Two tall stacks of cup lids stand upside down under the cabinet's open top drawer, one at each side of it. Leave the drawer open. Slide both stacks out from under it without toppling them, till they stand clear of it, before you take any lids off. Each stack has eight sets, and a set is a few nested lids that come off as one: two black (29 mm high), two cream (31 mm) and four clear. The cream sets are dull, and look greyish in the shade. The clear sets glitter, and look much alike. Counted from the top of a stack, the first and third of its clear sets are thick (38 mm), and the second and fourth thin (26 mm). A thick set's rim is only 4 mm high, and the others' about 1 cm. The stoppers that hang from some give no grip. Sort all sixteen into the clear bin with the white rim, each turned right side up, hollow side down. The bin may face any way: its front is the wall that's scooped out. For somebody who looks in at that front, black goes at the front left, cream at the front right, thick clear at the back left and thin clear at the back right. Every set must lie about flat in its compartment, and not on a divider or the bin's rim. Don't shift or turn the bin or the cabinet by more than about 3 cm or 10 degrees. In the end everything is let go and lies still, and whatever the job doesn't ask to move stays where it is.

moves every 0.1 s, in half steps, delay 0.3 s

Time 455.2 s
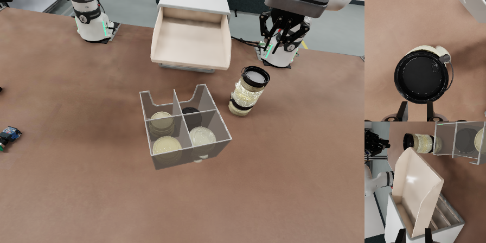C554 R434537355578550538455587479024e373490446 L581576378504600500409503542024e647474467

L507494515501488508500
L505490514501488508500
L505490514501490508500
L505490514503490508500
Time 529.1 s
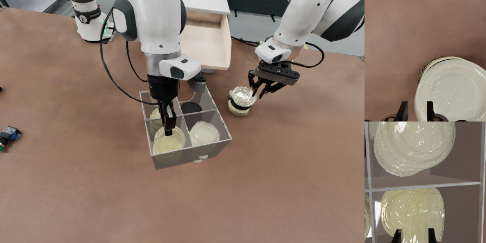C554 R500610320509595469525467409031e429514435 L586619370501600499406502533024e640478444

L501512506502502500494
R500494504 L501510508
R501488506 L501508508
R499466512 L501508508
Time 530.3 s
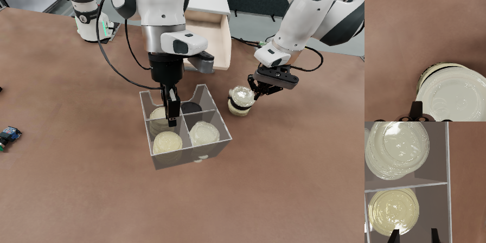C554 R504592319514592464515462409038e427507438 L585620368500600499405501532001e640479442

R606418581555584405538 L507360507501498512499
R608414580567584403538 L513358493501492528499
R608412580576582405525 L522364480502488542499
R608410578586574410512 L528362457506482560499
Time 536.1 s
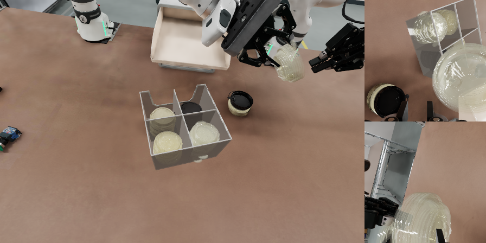C554 R569560344586548481448577462048e434512439 L594572351438579505422438511024e648474459

R397568469401448598490 L483652620485522427500
R399564467407444601490 L484642608488522431500
R399562467415438604490 L487610578489518447500
R403560467424434609490 L485588552492514461500
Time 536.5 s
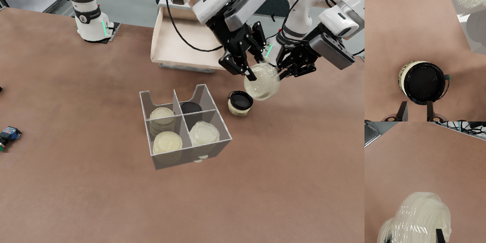C554 R554571339565568465440517422047e434506445 L588598372473596504407473524024e644474465

R407556468438434610490 L488556519496510478500
R411550468448434609490 L492532499499506488500
R431536472460446592490 L495516486500504496500
R449526475471456575490 L496506482
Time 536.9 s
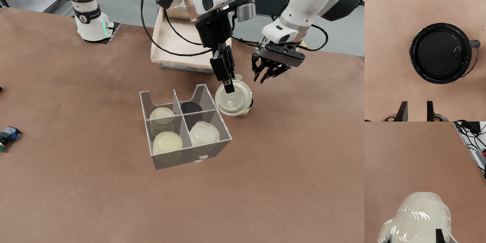C554 R538581334538578451473459413047e436503449 L587613385498600500405498531024e640475464

R474514480480470548490 L496502480
R492508483485482532490 L494502482
R500502482488488519490 L495502484
R505500484489492515490 L493504487
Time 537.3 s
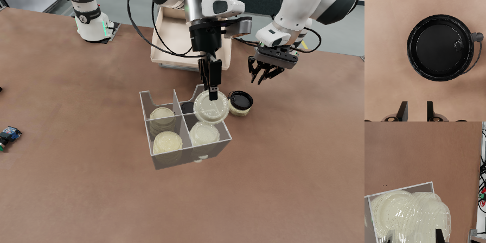C554 R528586333520582447512444418047e438503451 L587614386499600500405499532024e640475462

R506498483491494513490 L493504493
R506498483491496511490 L496504496
R509498485493496509490
R511498487495498507490
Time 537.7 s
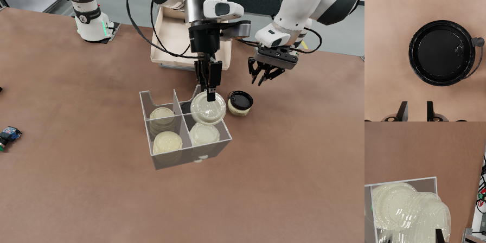C554 R527587332518582446518443420047e438504452 L586614384500600500406500533024e640475460

R509498489
R505498491 L502496502
R501498494 L502496502
L502496502
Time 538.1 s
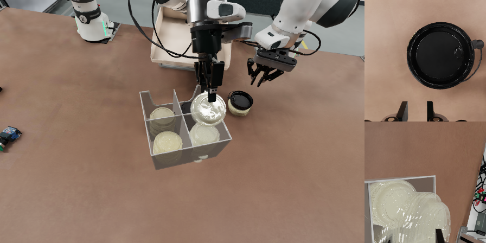C554 R528587331515581444521442422047e440505452 L586615383499600501406499533024e640475458

L502496502
L502496502
L502496502
L502496502
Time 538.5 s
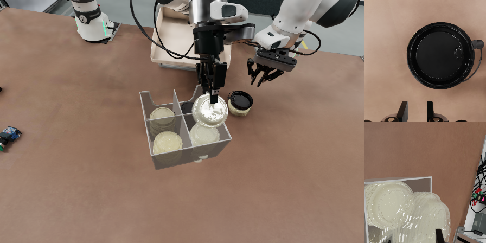C554 R528586330515581443521441422046e441506452 L586615383499600500406499533024e640475459

L502496502
L502496502
L502496502
L502496502
L502496502
L502498502
L502498504
L504500504
R500500504 L504502504
R500500504 L504502504
R500500504 L502502504
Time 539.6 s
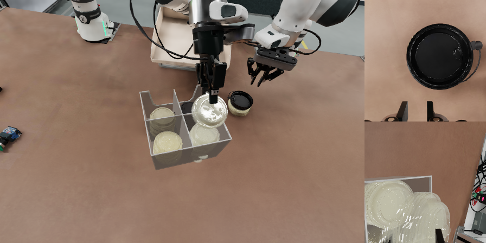C554 R528586330515581443521441422046e440506452 L585614383499600500406500533024e640475459

R500500504
hold
hold
hold
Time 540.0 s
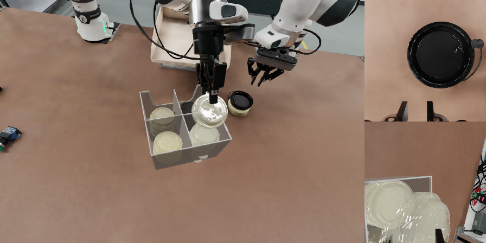C554 R528587330515581443521441422046e440506452 L586615384500600500406500533024e640475459

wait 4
R500510500 L499506490
R504520500 L498512480
R506536497 L494530454
R509548493 L490546431
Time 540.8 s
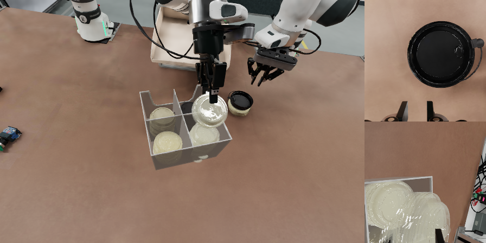C554 R528587330515581443521441422046e440506452 L586615384500600500406500533024e640475459

R511552487 L484564417
R514550483 L476576414509500505500
R514544479 L473582430511500505500
R516538478496500496490 L473580448511500505500
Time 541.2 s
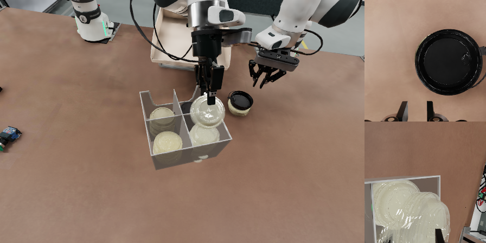C554 R527591332514582445522443421046e441506451 L588616378503600496406504533024e640476454

R516526478496500496490 L477570466509500505500
R516516480496500496490 L480558478507500505500
R516508480496498496490 L482540484504500504500
R516504480496498496490 L485528485
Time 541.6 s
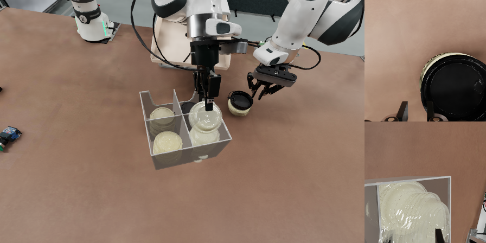C554 R527597332514583445522444420046e442508450 L586624371502600498406502533024e640479442

R516504480496500496490 L487522485
R516504480494500497490 L487520485
R516504482496500496514 L487520487
R513506485496500498507 L487520489
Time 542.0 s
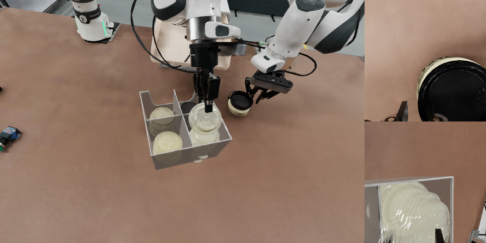C554 R527597331514582445521443420046e442509450 L586627371501600499406502533024e640481437

R507504487496500500507 L489520493502500504476
R503500492 L494516497502500502476
R500494498 L498508498502500502478
R496488504 L505508506502500500494
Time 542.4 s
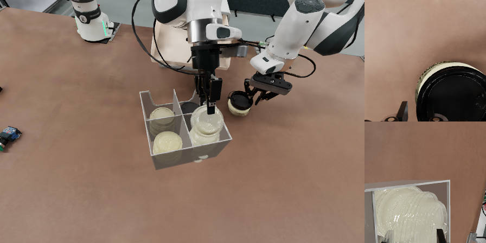C554 R529598330516581444521442421055e443511449 L585628369501600500406501533023e640482435

R491478511502500502500 L505506508
R488468517504500502500 L505506508
R486444523518498504500 L505506508
R484420528531496509500 L505504508
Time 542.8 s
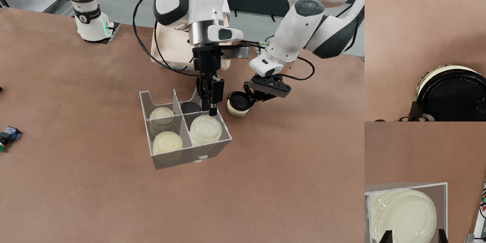C554 R530598329516581443521441422053e443511448 L584629368500600499406500533001e640482434

R508404539524480502500 L505498508
R535394549513464493500 L505490508
R571388570494442480500 L505476508
R595386590479426472500 L505462508
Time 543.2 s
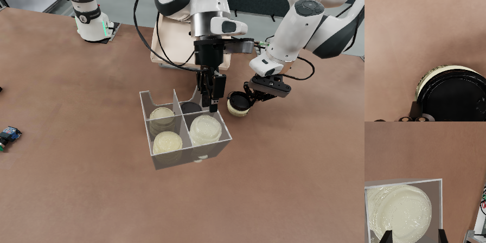C554 R530589329514585448523447419053e440509448 L584629368500600499406500533001e640482434

R606380605467418467515 L505430508
R599378613459418468515 L505400510
R576396603459432474514 L508374503504502504499
R557414591464446481500 L512362499505504506499
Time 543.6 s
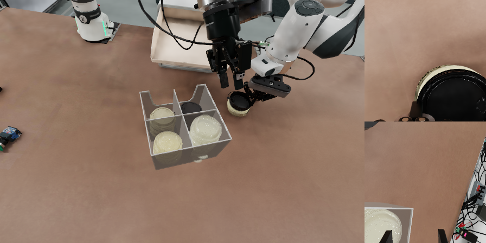C554 R545569334542574448539433436053e434504447 L583628368499600500405500533001e640482435

R528450568477466490500 L510368481512508521499
R511476551488478497500 L507382467519512534499
R498494540494488501500 L499392444529516552499
R493502535498492502500 L493396422536520565499
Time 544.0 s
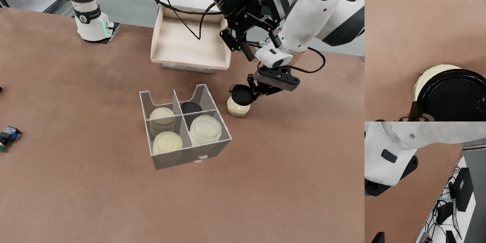C554 R558553343567555451543417465068e429501446 L582614366496600504406495533001e641479441

R493508533500494504500 L481394407541520575500
R493508533502494504500 L466394397542522583499
R493508533502496504500 L454398392540522589500
R493508533502496504500 L446398389539520593499
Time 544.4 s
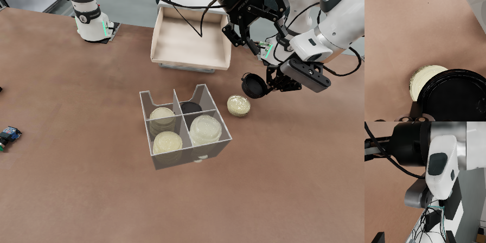C554 R559552344569553451543415469068e427500445 L585599356472594520413466537001e645480438

R495512529 L446406398534518585499
R496514522 L449410408527514578500
R509522507 L454422434517510559500
R521530492 L458428456508508543500
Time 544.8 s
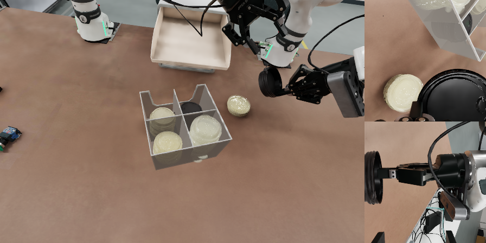C554 R559552346570553452544415469068e427500445 L583588342443571541436430531001e652490421

R540542478 L462432479501506530500
R557554465 L467430495498506522500
R566556458 L472432503496504518500
R570556453 L474436504495504516500
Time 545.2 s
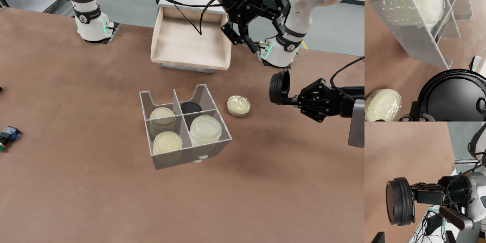C554 R559553347570554453544416469068e428501445 L581586333432555548451417526001e657502407

R560544458 L476442506497502516500
R549534465 L479444508497502516500
R536522475 L484454505497502512500
R525514484 L493468507497502508500
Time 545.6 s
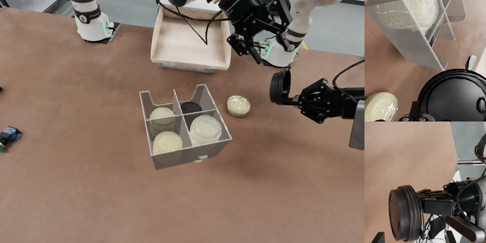C554 R566560343570555453544416468068e432507443 L579584332431553549454415526001e657503406

R519510488 L501480506
R515512491 L503490506
R515514493 L502498504
R515516493 L501504506
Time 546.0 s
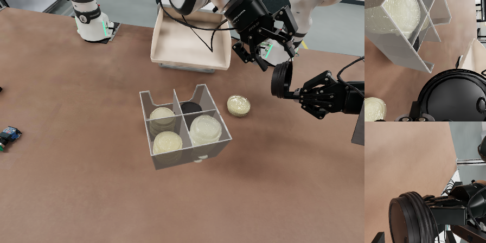C554 R568561341570554453543416468068e435511441 L577578333428549549459413528001e658502406

R513514493 L501506506
R511508493 L501506506
R505504493 L500504502
R502500496
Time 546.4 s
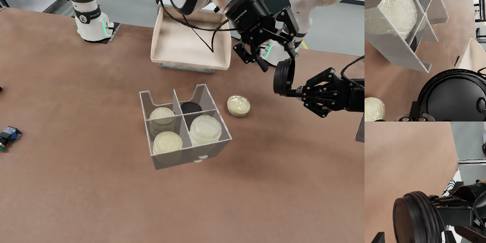C554 R569562341569555453545416468068e436512441 L577577333428549549459413528001e658502407

R498496498
R496496500
R496498502
R496500502
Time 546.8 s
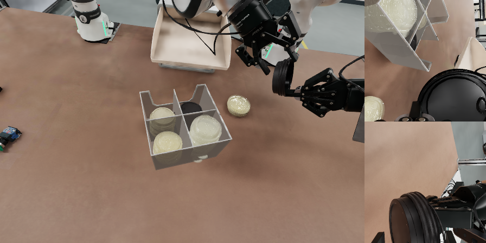C554 R570563340569555453545416469068e437514440 L578578334428549550459413528001e658502407

R496500502
R496500502 L500504498
R496500502
R496500502
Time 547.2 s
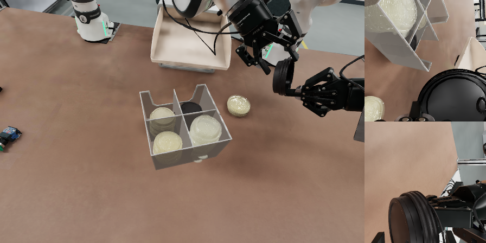C554 R571562340569554453545416469068e437514440 L578577333428549549459413528001e658502407

R496500502
R496500502
R496500502
R496500502
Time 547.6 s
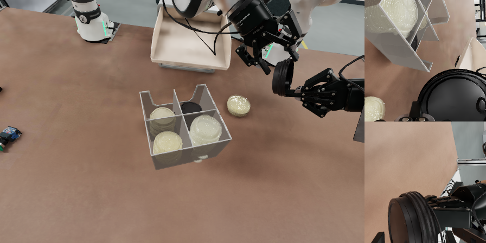C554 R571562340569554453545416469068e437514440 L578578333428550549459413528001e658502407

R496500502
R496500502
R496500502
R496500504500498500460
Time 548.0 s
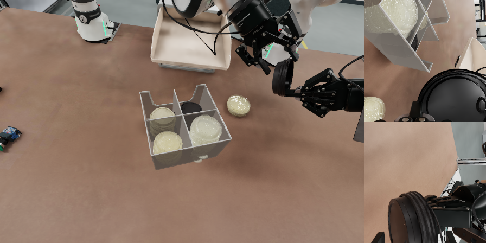C554 R570562340569554453545416469068e437514440 L578578333428550549459413528001e658502407

R498500504500498500460
R498500504500498500460
R500500504500498500460
R500504504500498500464
R502502504500500500465
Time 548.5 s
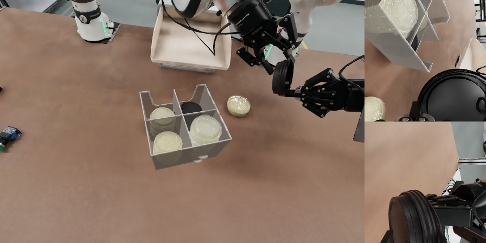C554 R570562340569555453545416469036e437514440 L578578333428550549459413528001e658502407

R502502504500500500466 L498498500500500500523
R502502504500500500466 L498498500500500500523
L502496498500500500522
L504494498500500500509
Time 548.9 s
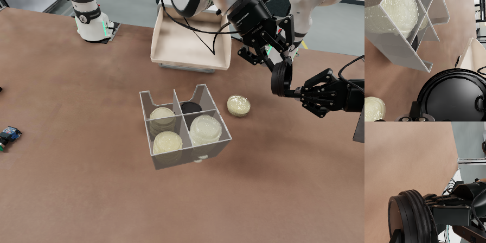C554 R570562340569555453545416469035e437514440 L578578333428550549459413528002e658501407

R500494498 L521484486
R498494498502502498490 L538474474
R482502500519510492490 L547482484497500492500
R466510503539520488490 L552492497497498484500
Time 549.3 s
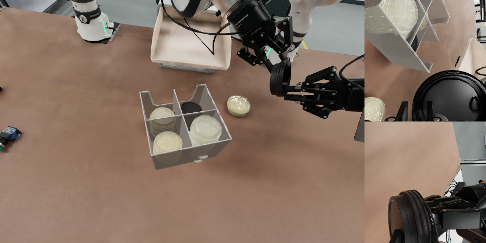C554 R570563341569555453545417468035e436514440 L578577333428550548459413528024e658501408

R438524508569536482490 L538536545489496463500
R417530514590548478490 L525576592483494445500
R402532521604560476490 L515614639473490426500
R394534526612568478490 L512634672468488415500
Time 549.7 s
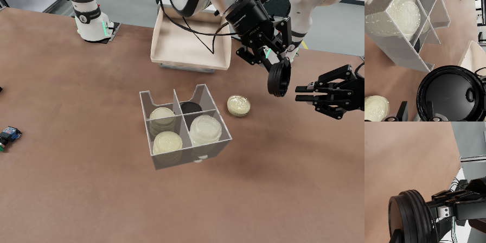C554 R567565340568558456538420454035e434511440 L584575330429553545456415530024e657498411

R392534530613576482490 L518640691461484409500
R394536532613580486490 L524638695457482408500
R396536530610586490490 L529632686456482412500
R398536525606588494490 L528624676456482418500
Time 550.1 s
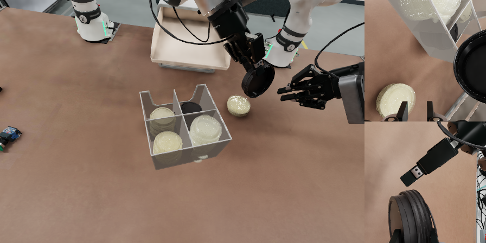C554 R552570342563572470508455411035e428505441 L582593348449579533429439535024e650486428

R400536521602592501490 L523600640460486433500
R402534521599596505490 L514578607465490449500
R406532521595598509490 L508544560477494468500
R411528520591598512490 L502518524486498483500
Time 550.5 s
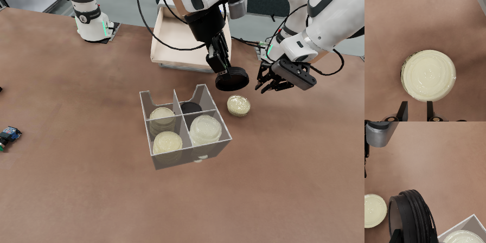C554 R536577346554583487465508407035e423500443 L584614376486598511408483534024e642477448

R429522517578588513490 L498500500491500491500
R445514511566576514490 L495492488493502495500
R474504504545554508490 L495492488493502495500
R496498500528536503490 L493492489494502497500
